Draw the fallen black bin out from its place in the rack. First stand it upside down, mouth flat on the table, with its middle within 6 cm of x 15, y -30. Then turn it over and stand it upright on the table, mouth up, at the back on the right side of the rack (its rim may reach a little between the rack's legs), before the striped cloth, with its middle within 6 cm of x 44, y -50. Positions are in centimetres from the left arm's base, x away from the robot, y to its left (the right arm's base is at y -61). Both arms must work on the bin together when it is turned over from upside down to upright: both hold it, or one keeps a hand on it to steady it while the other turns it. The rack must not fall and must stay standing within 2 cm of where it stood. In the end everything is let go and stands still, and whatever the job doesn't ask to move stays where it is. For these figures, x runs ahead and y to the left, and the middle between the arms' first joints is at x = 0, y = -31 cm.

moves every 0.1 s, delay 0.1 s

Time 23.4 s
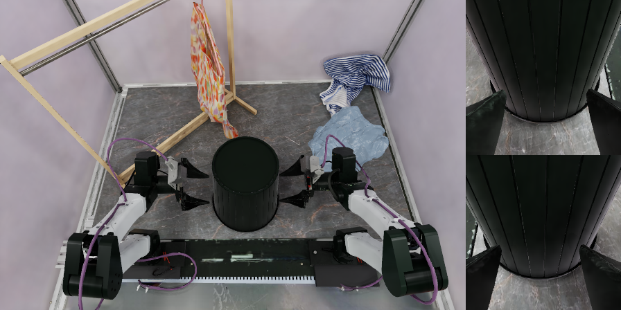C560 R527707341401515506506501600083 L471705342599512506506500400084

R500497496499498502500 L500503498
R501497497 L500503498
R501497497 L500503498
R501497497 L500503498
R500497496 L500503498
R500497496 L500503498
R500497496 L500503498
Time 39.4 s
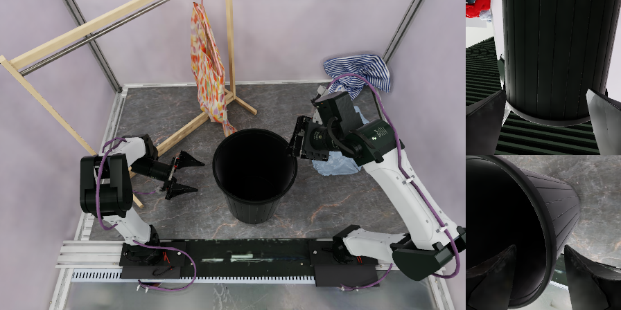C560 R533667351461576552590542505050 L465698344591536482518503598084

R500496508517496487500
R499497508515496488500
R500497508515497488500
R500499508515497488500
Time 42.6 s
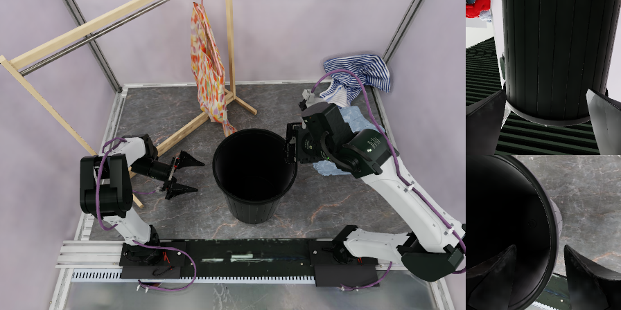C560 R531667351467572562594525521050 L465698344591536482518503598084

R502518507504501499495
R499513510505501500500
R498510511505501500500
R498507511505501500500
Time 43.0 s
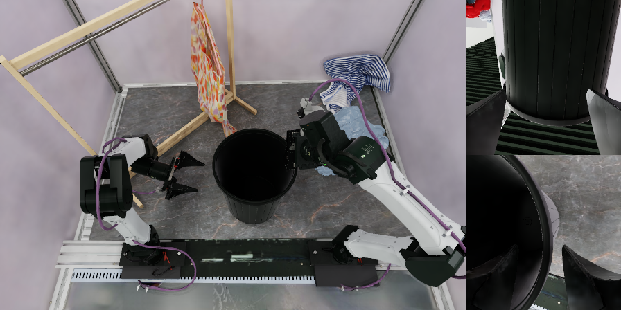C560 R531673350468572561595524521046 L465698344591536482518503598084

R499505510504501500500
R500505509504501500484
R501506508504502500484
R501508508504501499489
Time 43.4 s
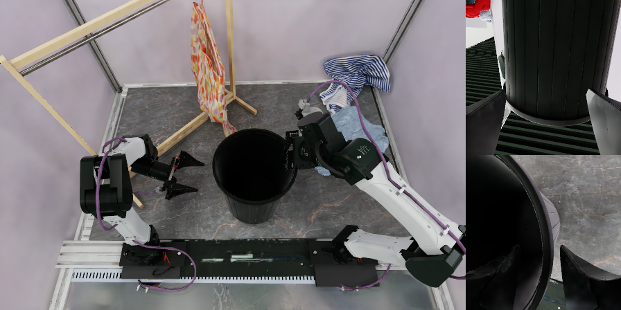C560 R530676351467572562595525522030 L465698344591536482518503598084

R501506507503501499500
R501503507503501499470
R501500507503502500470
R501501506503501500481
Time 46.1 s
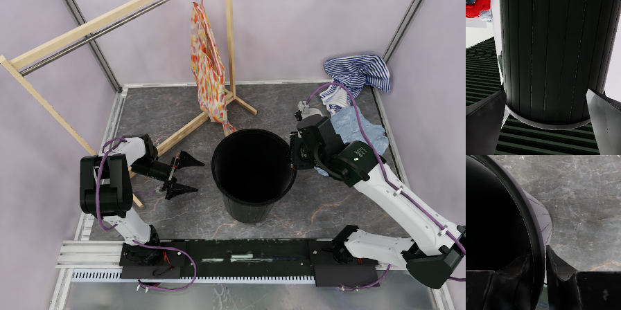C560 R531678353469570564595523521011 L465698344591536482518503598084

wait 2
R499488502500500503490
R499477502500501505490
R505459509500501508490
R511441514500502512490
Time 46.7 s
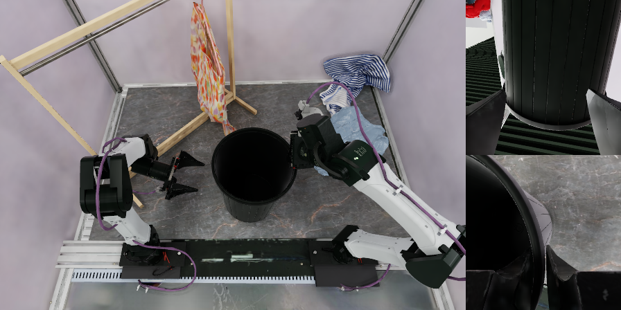C560 R531676354470570564595523520011 L465698344591536482518503598084

R519449521500503511490
R523467521500501508490
R523489518497499504490
R520498521495497502490
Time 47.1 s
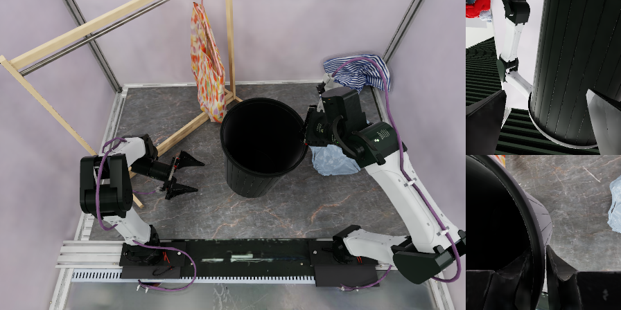C560 R541663365473566570595530509011 L465698344591536482518503598084

R516495525497497503490
R512489528500497504490
R509488531502498505490
R507486536503498505490
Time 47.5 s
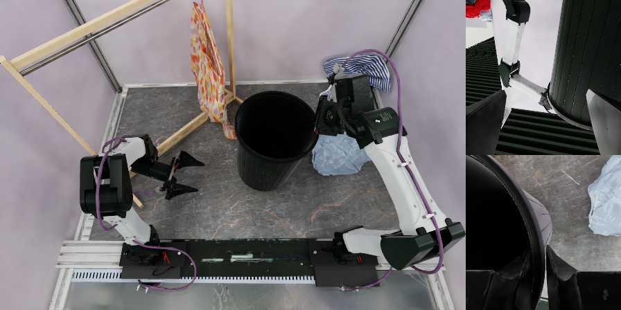C560 R550667375478571567596528502011 L465698344591536482518503598084

R505485539504499505490
R505486542505500505490
R505487543505500505490
R505487541505500506490
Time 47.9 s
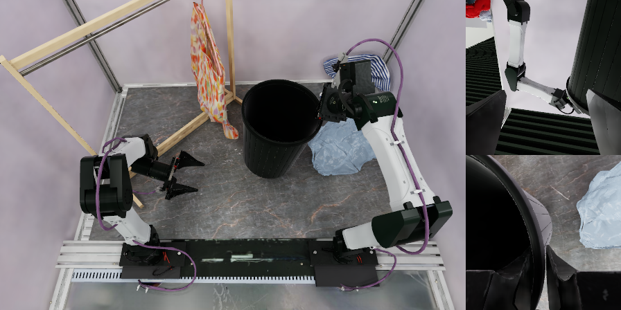C560 R554668386482571568596527497011 L465698344591536482518503598084

R501484530505498506490
R500484525506498505490
R498483521505498505490
R499483522505498505490
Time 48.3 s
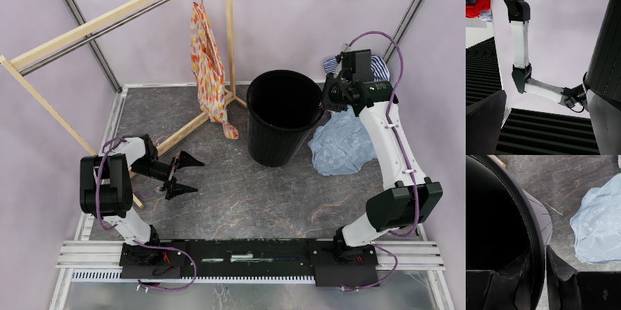C560 R558670396485571569596527493011 L465698344591536482518503598084

R500484522505498505490
R500486518505498505490
R498485514504497505490
R497482512505497505490
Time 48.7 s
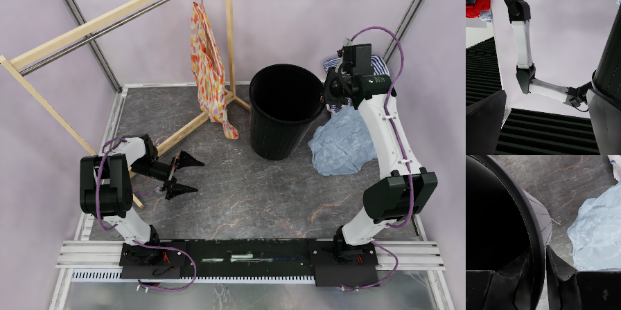C560 R560671402487571569596527490011 L465698344591536482518503598084

R496481512505497505490
R496482510504497505490
R496483510504497505490
R497484508504497505490
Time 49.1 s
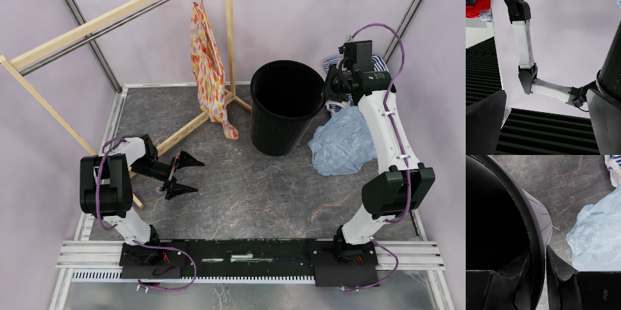C560 R561670405488570570596528489011 L465698344591536482518503598084

R496485504503497505490
R495484503504496505490
R493484502504496505490
R492484501504496505490
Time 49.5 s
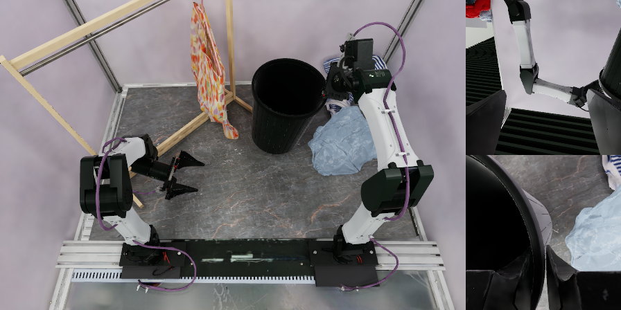C560 R562670406488570571595528489011 L465698344591536482518503598084

R492484501504496505490
R492484502504496505490
R493484501504496505490
R493484501504496505490
R492484502504496505490
R492484501504496505490
R492484501504496505490
R492484501504496505490
R492484501504496505490
R492484502504496505490
R493485501503496505490
R495487501503497504490
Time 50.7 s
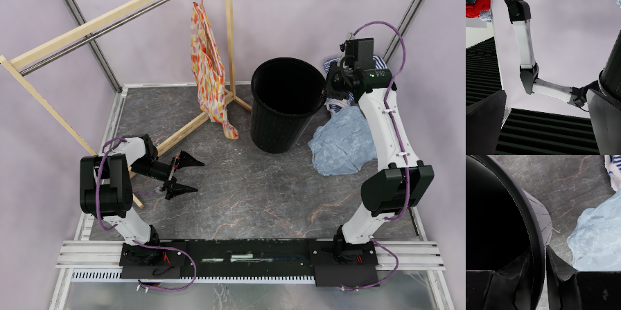C560 R561668407486568572595530491011 L465698344591536482518503598084

R496492500502498503490
R497495500501498502490
R497495500
R497495500
R497495500
R497495500
R497495500
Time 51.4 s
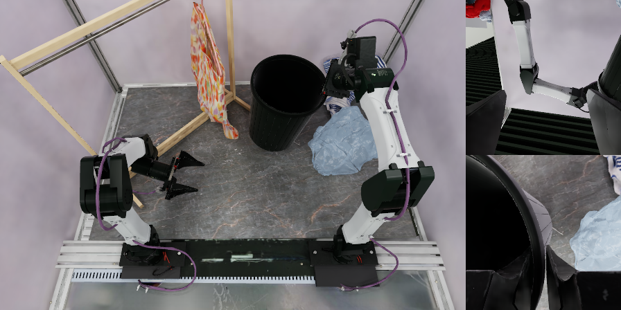C560 R561667407485568572595531492011 L465698344591536482518503598084

R498497500
hold
hold
hold
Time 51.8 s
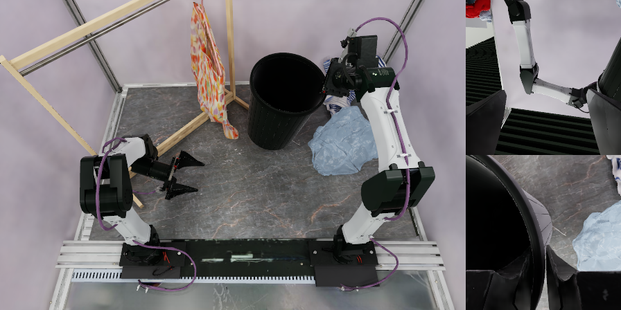C560 R560666407483567573594532493011 L465698344591536482518503598084

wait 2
R506505498498500497490
R512509497498500493490
R517516496497500491490
R519522495496501489490
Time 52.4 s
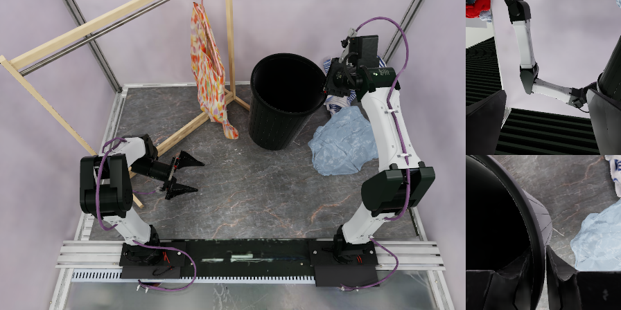C560 R562666407484567573595530494011 L465698344591536482518503598084

R516523494496501490490
R513524494496501493490
R510520495498501495490
R509516496500502496490
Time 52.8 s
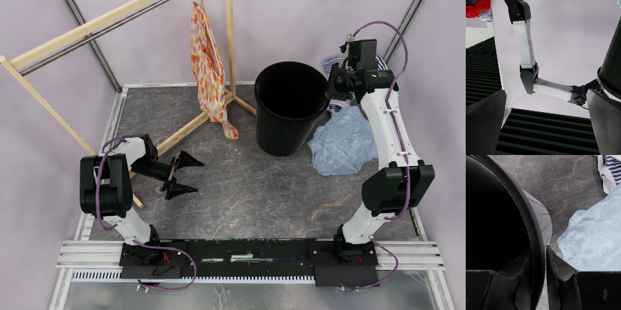C560 R564672406487570570597524494011 L465698344591536482518503598084

R507510496501502497490
R506506495501502497490
R505502495502501498490
R505503495502502498490
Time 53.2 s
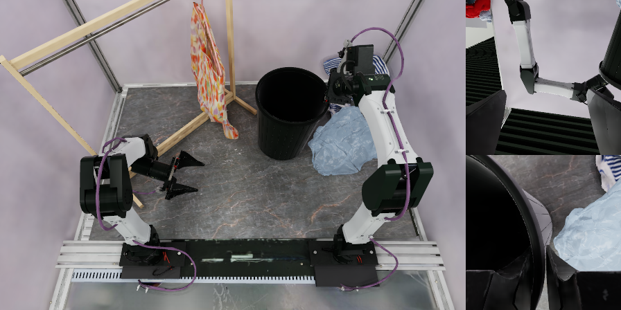C560 R565677407488572569597523493011 L465698344591536482518503598084

R505503494502502498490
R504502493
R504502493
R504503493
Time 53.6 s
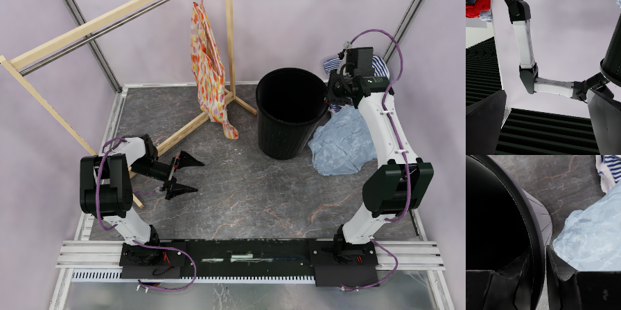C560 R566678407488571570597523493011 L465698344591536482518503598084

R504503493
R504503494
R504503494
R504503494
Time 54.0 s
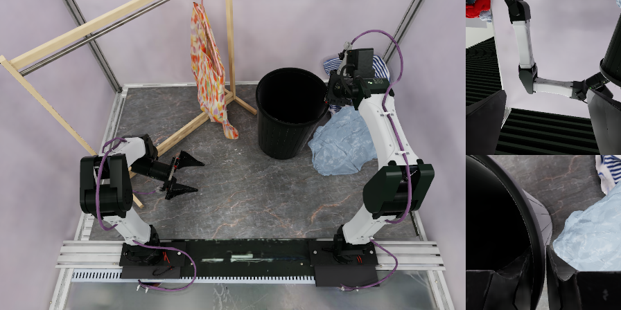C560 R566678407488570570597523494011 L465698344591536482518503598084

R504504493
R504504493
R503504494
R503504495
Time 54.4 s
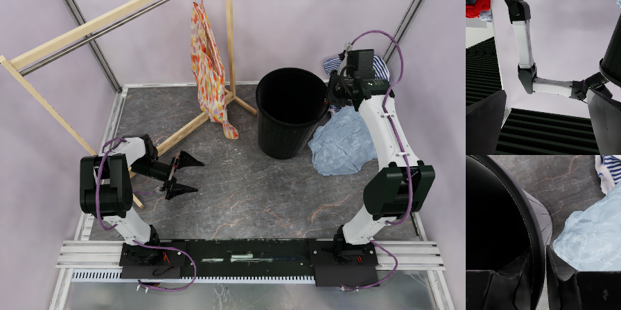C560 R566678407488570571597523494011 L465698344591536482518503598084

R503504495
R503504495
R503504495
R503504496
R503504496
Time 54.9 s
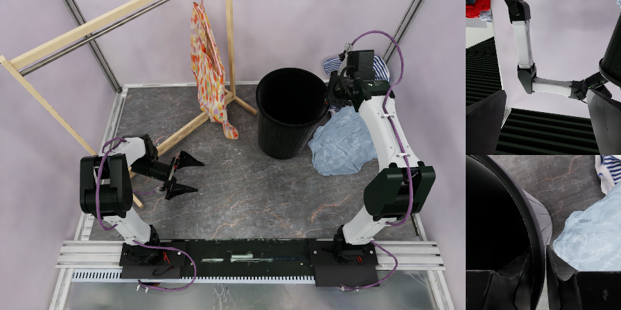C560 R566678406488569571597523494011 L465698344591536482518503598084

R503504497
R503504497
R503504497
R503504497
R503504497
R502504497
R502504497
R502504497
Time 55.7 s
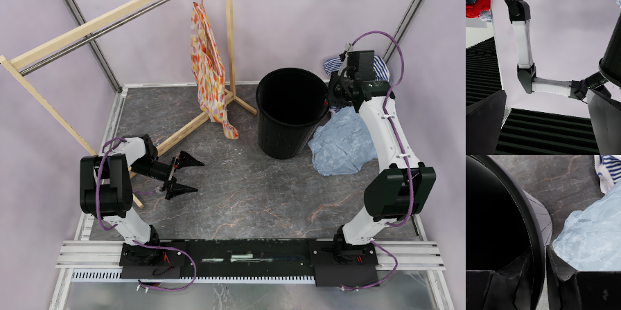C560 R566678406489569571597523493011 L465698344591536482518503598084

R501504498
R501504498
R501504498
R501504498
R501504498
R501504498498500499535
R501504498498500499535
R500504498498499499530
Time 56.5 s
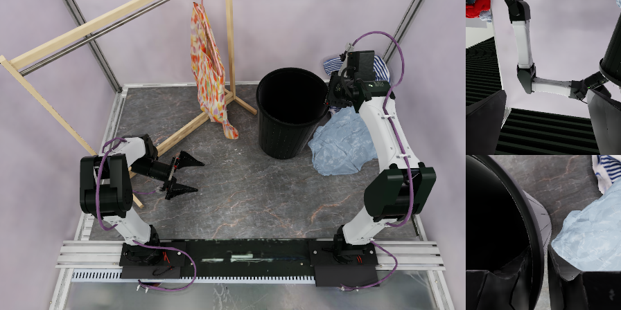C560 R566678406490569572597522492028 L465698344591536482518503598084

R498503498
R498503497
R498503497
R498503497
R498496495498498501505
R498488492498498501505
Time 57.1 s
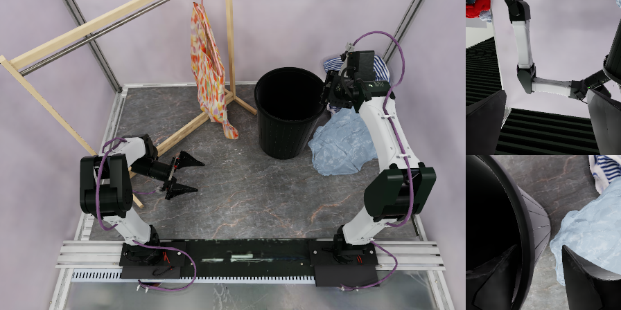C560 R567678406491569571597521491046 L465698344591536482518503598084

R499473484498498502514
R500457479500498502511
R501448470501498503532
R503449460500499503525
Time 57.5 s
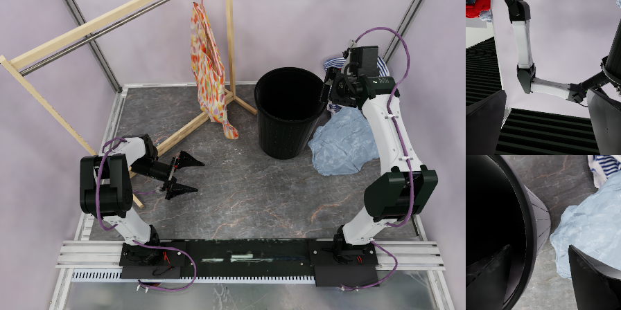C560 R567669402491570571597521491066 L465698344591536482518503598084

R504459457499498503517
R502469459497498502500
R500484471496497502500
R498495483496497502500
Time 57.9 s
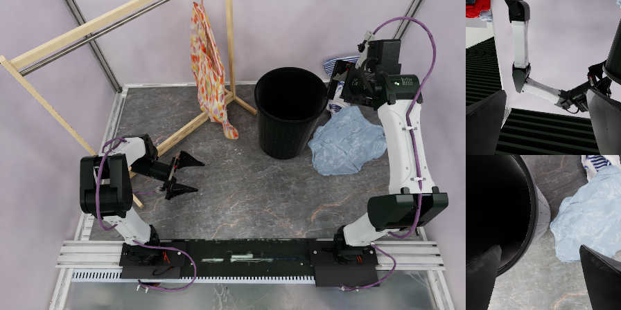C560 R569658393492568573597522490084 L465698344591536482518503598084

R497501492496497502500
R497501496498497502500
R497499497499497502500
R497499498499498502500
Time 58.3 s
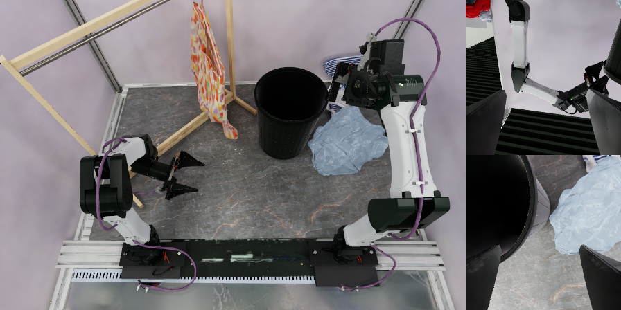C560 R570658390491570571597522490084 L465698344591536482518503598084

R497499498499498502500
R497499498
R497498499
R498499498
R497499499
R497498499
R497498499
R497498499
R497498499
R497498499
R498498499
R499498500
R499498501
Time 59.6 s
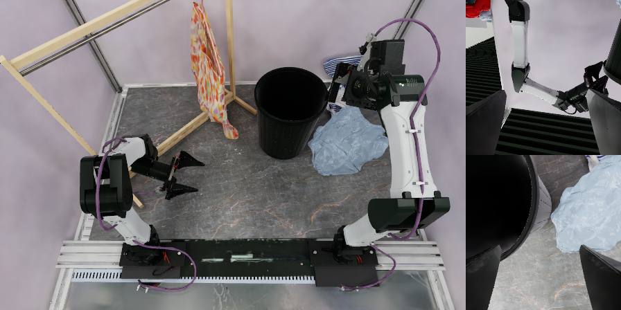C560 R569658389490570571597523491084 L465698344591536482518503598084

R499498501
R499498501
R499498501
R499498501
R499498501
R499499502
hold
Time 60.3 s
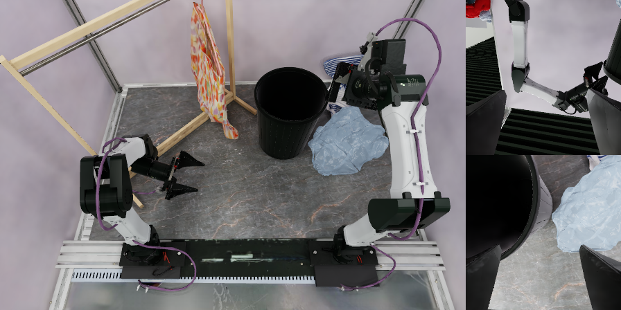C560 R569657389489570571597524491084 L465698344591536482518503598084

R500502502
R500502502
R500502502
R500503502
R500503502
R500503502
R500503502
R500503502
R500503502
R500503502
R500503501
R500502501
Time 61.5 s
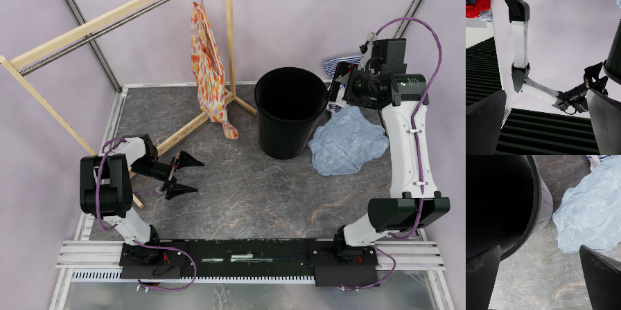C560 R569657389489570571597524492084 L465698344591536482518503598084

hold
hold
hold
hold
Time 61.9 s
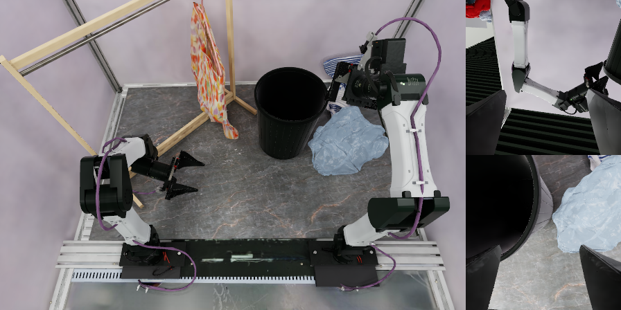C560 R569657389489570571597524492084 L465698344591536482518503598084

done
